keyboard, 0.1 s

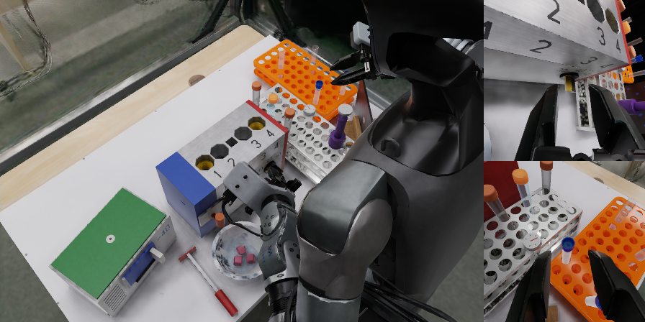R 195 634 632, -83 55 7, 9 0 100, 33. L 43 649 391, -9 52 85, 63 -63 45, 27. Camera 773, 0 84 55, 100 0 0

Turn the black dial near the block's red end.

L> d1 f3 w2 q1 x1
